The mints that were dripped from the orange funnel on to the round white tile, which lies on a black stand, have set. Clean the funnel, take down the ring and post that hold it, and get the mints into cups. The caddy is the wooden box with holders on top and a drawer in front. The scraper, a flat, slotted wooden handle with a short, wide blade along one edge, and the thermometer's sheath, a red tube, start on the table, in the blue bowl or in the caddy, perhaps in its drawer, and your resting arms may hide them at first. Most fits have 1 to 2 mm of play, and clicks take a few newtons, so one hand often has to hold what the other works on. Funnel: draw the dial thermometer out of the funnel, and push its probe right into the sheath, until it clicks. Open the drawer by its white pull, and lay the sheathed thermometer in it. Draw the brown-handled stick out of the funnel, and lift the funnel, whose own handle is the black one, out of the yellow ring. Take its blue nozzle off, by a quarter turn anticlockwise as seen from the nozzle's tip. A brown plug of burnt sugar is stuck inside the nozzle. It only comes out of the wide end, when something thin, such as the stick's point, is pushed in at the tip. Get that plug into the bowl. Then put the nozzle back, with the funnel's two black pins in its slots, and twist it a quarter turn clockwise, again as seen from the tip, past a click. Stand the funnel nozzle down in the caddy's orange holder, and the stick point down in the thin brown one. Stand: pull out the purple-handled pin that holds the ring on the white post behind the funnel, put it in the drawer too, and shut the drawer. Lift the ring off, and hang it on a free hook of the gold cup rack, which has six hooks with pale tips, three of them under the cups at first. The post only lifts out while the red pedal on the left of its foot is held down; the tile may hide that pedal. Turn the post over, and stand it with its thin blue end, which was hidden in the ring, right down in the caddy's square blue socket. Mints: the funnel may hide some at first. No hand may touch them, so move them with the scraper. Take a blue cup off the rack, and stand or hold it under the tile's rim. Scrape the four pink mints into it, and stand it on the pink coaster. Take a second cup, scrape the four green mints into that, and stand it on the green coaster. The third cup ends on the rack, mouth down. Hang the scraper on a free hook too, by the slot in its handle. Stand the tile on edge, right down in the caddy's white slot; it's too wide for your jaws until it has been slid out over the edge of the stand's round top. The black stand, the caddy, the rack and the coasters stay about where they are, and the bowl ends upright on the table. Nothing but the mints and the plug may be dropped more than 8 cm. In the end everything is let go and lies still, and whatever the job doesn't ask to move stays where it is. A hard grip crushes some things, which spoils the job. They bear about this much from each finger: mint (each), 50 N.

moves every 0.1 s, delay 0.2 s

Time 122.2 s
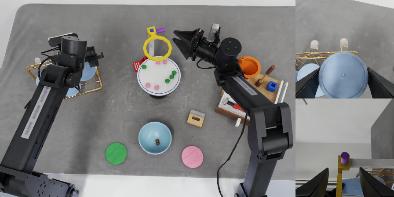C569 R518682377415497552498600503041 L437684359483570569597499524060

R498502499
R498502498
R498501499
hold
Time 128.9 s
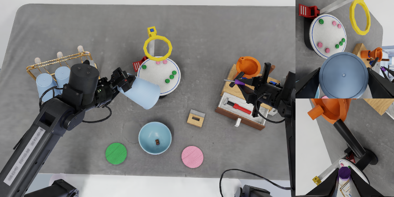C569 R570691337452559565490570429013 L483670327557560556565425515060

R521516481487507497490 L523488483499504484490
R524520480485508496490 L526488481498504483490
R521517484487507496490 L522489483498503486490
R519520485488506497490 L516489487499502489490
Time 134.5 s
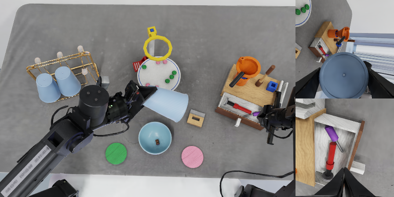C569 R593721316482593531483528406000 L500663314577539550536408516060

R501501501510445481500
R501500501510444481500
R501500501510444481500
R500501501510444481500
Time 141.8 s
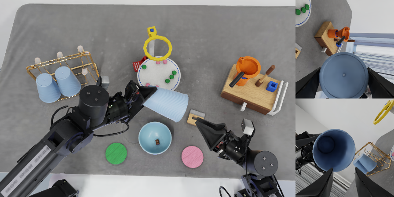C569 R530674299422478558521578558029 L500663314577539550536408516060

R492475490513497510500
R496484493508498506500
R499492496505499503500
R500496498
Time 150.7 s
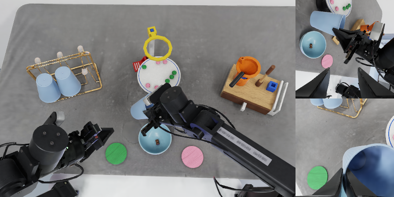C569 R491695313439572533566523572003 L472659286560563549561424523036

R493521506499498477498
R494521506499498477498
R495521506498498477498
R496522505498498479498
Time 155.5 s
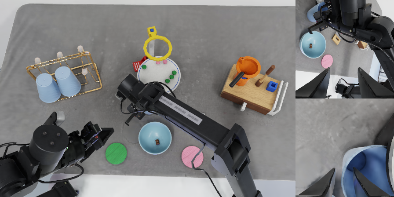C569 R488721327487596526564488576023 L472659286560563549561424523036

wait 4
L497499513503502503500
L494498527506503506500
L496496534508506508500
L497495535508507509500
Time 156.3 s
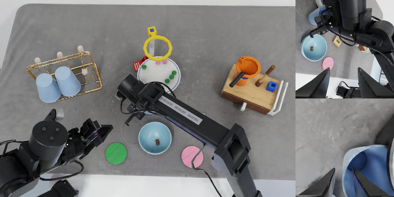C569 R488721327487596525564489576023 L471659290558564550562425523036

L497496535509507509500
L499497522506506506500
L501497523507506506500
L502498530508506508500
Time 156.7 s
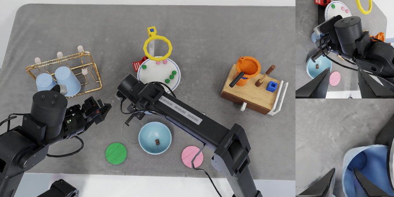C569 R488721327487596525564489576023 L469659304553566553571431514036

L502499538509507510500
L501498525506505507500
L503499525507505507500
L504500531508505509500
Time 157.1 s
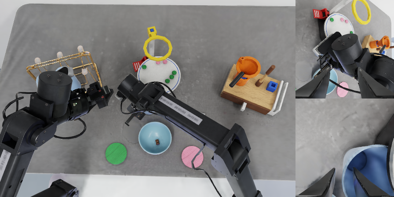C569 R488721327487596525564489576023 L469659315551567555578438504036

L505502537508505511500
L505502533508505511500
L506502529507505510500
L507503527507505509500
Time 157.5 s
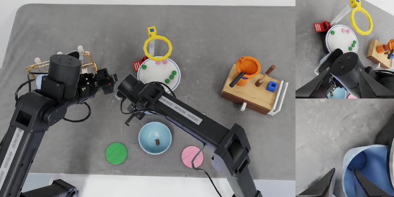C569 R488721327487596525564489576023 L471660327546568557585447494036

L508503526507505509500
L511504530507505510500
L513506534508506512500
L512507529507505511500
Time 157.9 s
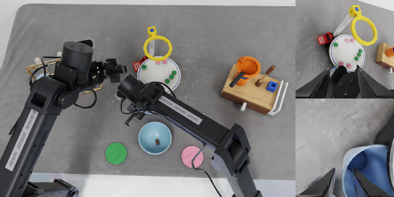C569 R488721327487596525564489576023 L474662337541568560590458486036

L514508528507505512500
L518509530507506513500
L517510527506505512500
L517511522505505511500
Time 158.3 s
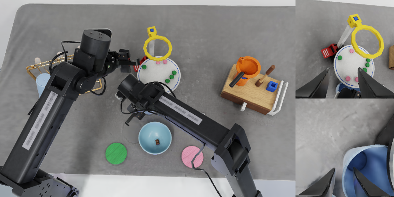C569 R488721327487596525564489576023 L479666348535569563594474476036

L516509519505505510500
L516509516504504508500
L513508514503503507500
L510505511503502505500
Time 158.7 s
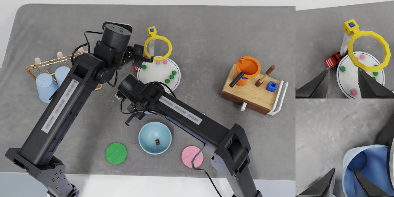C569 R488721327487596525564489576023 L486671356530570565594489469036

L508505508503502504500
L508504507502502503500
L508505507501502503500
L507506506501501503500
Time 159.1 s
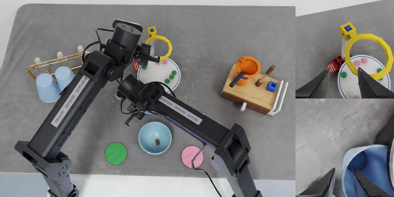C569 R488721327487596525564489576023 L489672359527569567594496466036

L507505505501501503500
L507504506501501503500
L506504505
L503504503
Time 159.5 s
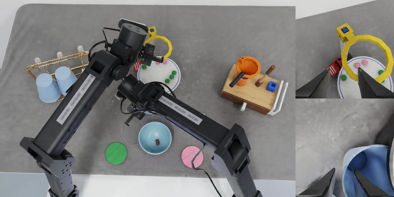C569 R488721327487596525564489576023 L491674360525569568594500465036

L502502501
L502502501
L501502501
L501502502
L501502502
hold
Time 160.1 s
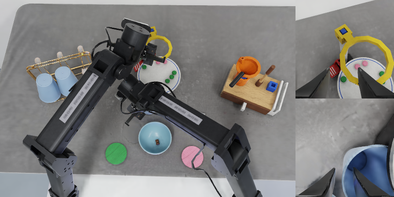C569 R488721327487596525564489576023 L492675361525569568594501465036

hold
hold
L503507507
L505513513500498500500
L506519518
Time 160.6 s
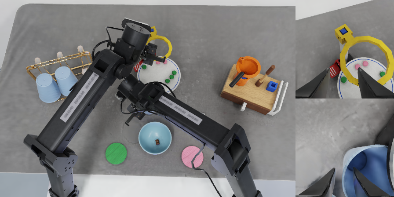C569 R488721327487596525564489576023 L492675362525569568594501465036

L505519520
L504514518
L504511515
L503505508
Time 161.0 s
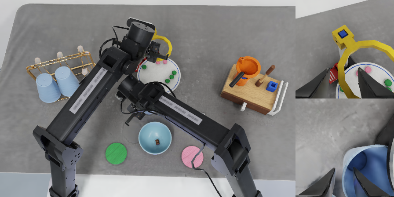C569 R488721327487596525564489576023 L495683368523570568594502466036

L501501503
L501500501500500500464
L501500500500500500464
L500500500500500500479
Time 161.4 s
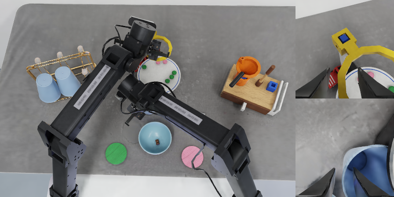C569 R488721327487596525564489576023 L495685371523570568594502466029

L500501499500499501487
L500501499500499501487
L499501500500499501487
L498495500
L499488499
L500481499
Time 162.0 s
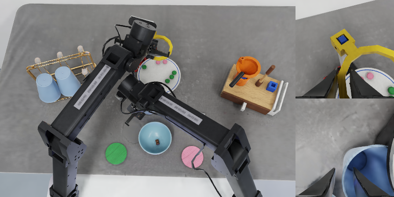C569 R488721327487596525564489576023 L496684371523570568594502466014

L500476500
L500478499
L500481498
L500490497
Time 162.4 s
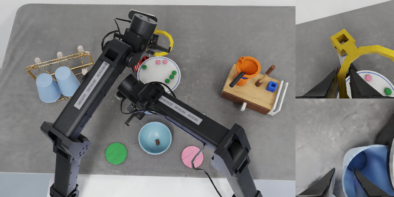C569 R488721327487596525564489576023 L496677371522569569594503467014

L499499497
hold
hold
hold
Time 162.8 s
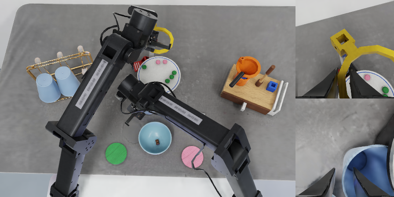C569 R488721327487596525564489576023 L495673370522570568594503467014

R501487497
R503475494500501499500
R505470497503502501500
R508471501506503502500
R507477509511505506500
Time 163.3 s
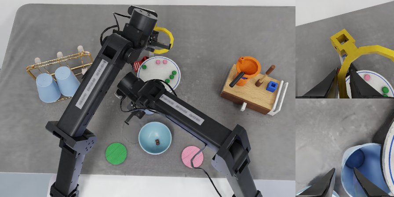C569 R488716327487596526564489576023 L495673370522570568594503467014

R506484516514506509500
R503487522517507512500
R503486526519507514500
R502485527519507515520 L494501496500497498490
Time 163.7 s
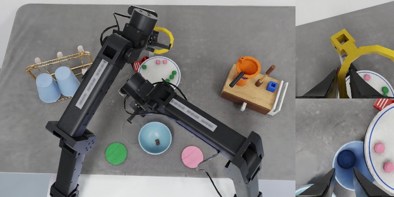C569 R491709329482591538568484571023 L496673371522570568594503467014

R501484527519507515520 L486503492500494497490
R502483527520507515511 L477501488501489495490
R503483526520507515500 L472497487502486494490
R503482525519507514500 L475497489502488495490
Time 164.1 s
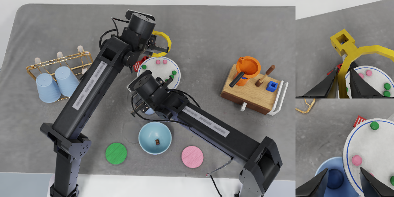C569 R493707337472577558576481562042 L492677368519571567596501471014

R503482524518506513500 L480498491502490496490
R502483519515505511500 L489497495499479481490
R502485515512504509500 L495495498496467466490
R503485515513504510500 L497494500495459457490
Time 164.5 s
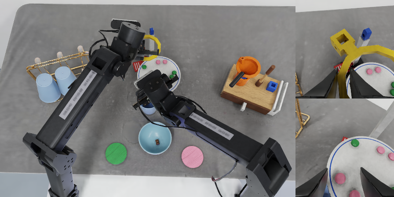C569 R494704345467559574584481552043 L485678364514570570599493487014

R505485518515505511500 L497495499494457454490
R506482521518506513500 L497495498494457454490
R505482523519507514500 L498495498494457454490
R505484523519507514500 L498496498494458454490
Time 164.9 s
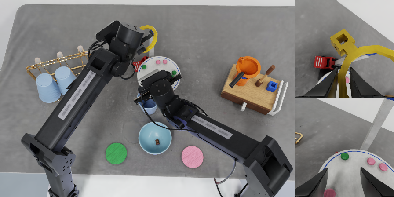C569 R496701351465542584588483545043 L484677365512569572578448536014

R506484522519507514500 L498497498494458454490
R507482522519506514500 L498497497494457454490
R508483521519506514500 L498497497493457454490
R508483520519507514500 L490503491496470470490
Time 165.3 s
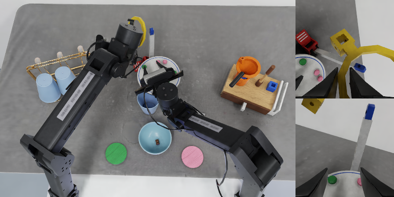C569 R497698359468517593593489535043 L485677365511568572510427567014

R508484519518507513500 L482510484498482485490
R506485514514505510500 L475513481500488494490
R506487509510503508500 L473515480501488496490
R504491506508502506500 L474514481501489497490
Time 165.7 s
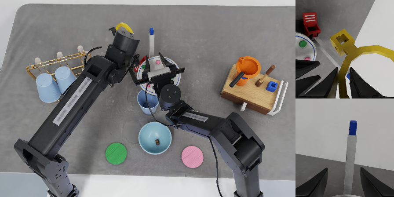C569 R499694367474493596596496526043 L481680361509569572462436567014

R503495503505502503500 L475514481501489497490
R502497500 L473515481501489497490
R502497500 L473516481501489497490
R501498500 L473518482501489497490
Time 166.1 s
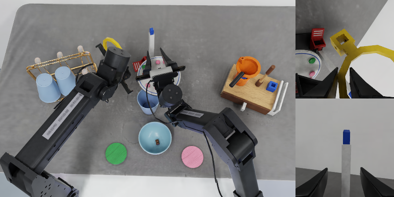C569 R500692369477484596597500524043 L472687354502569572451438561014

L473520483501489497490
L474521484501489497490
L475522487501488497490
L476525490501488496490
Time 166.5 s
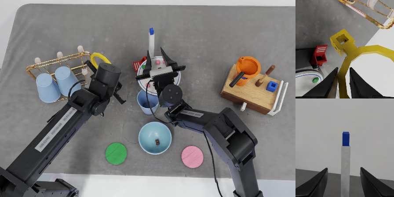C569 R501692369477483596597500523043 L462696348496569572440440554014

L476526491500488496490
L480524495501489497490
L484520498501491498490
L487517500501493498490
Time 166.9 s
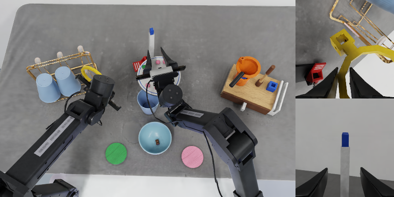C569 R501691369477482596597500523043 L454707344489570571430444544014

L489515500500494499490
L490513499500495500490
L492511499500496500490
L493509499500497500490
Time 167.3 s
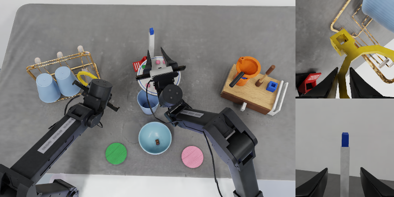C569 R501691369477482596597500523043 L450714345485570570425446537014

L494508499499497500490
L494508499
L494509499499498501490
L495508499499497501490
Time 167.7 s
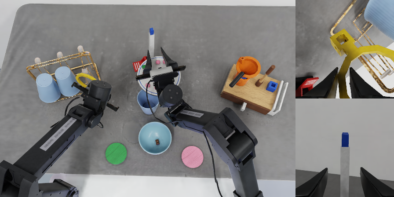C569 R501691369477482596597500523043 L448717345483570570422447534014

L496506499
L496503498
L497501497
L496501497
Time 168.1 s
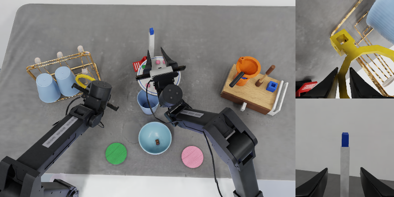C569 R501691369477482596597500523043 L447719346482570569421448533014

L496501497
L497501497
L498501498
L499499499
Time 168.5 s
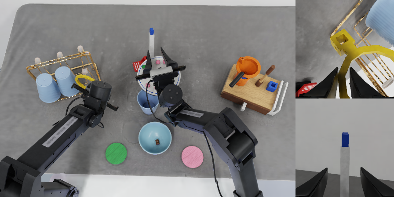C569 R501691369477482596597500523043 L447719346481570569421447532014

hold
hold
hold
hold
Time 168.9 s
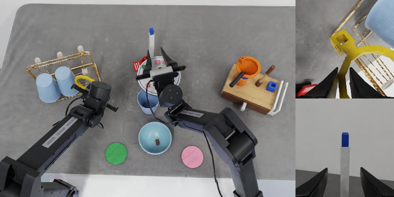C569 R501691369477482596597500523043 L447720345481570568422447533014

L499501506
L497502513500500502490
L497502518
L498503518
L498503518
L499503518
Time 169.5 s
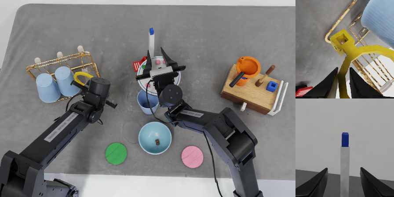C569 R501691369477482596597500523043 L445720349479570568423445532014

L500505515
L501508513
L502511508
L503512504
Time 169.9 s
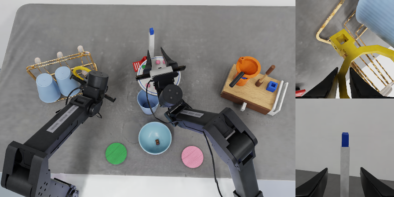C569 R501691369477482596597500523043 L443721355478570568423445532014

L503509502
L503506501
L503504501500501499533
L503504500500501499533
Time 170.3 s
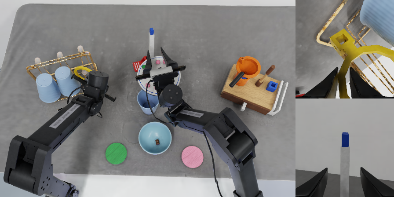C569 R501691369477482596597500523043 L443724356478570569423445532014

L503504500499501499525
L502504500499501499506
L502503500
L501502500
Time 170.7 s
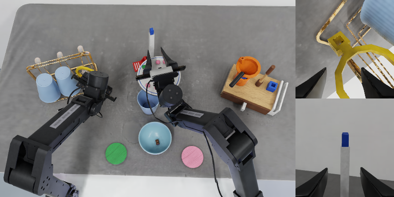C569 R501691369477482596597500523043 L444724357479569569423445532045

hold
L503492491
L505483482
L505477478
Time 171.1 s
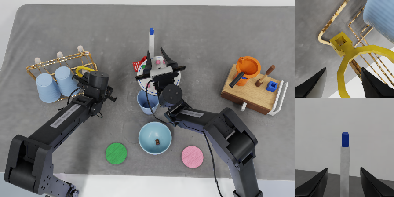C569 R501691369477482596597500523043 L444725356480570569423446533045

L504478478
L501488485
L498495494
L497499498
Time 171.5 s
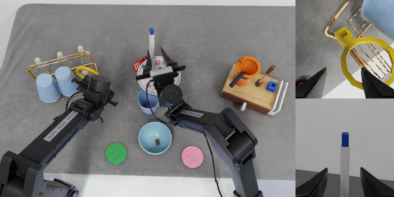C569 R501691369477482596597500523043 L447717349481570569423446534045

L498498499
L498498499
L498498499
L499498499
hold
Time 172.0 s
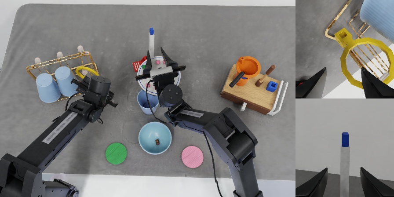C569 R501691369477482596597500523043 L447717348480570569423446533045

hold
hold
hold
L504497504499505501460
L508494507499509502460
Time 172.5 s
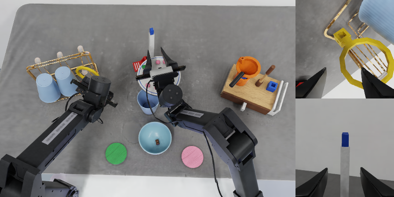C569 R501691369477482596597500523043 L446717348480570569423446532045

L516490513499516502469
L520490517498520503489
L523491520497522504500
L523492521497523504500
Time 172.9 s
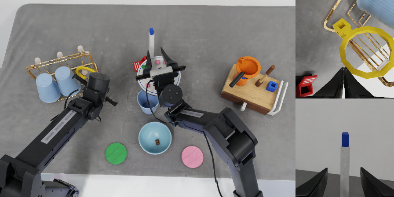C569 R501691369477482596597500523043 L450714351487570570428444542000

L524494521497524504500
L525495522498524504500
L525496523498523504500
L525496524498522504500
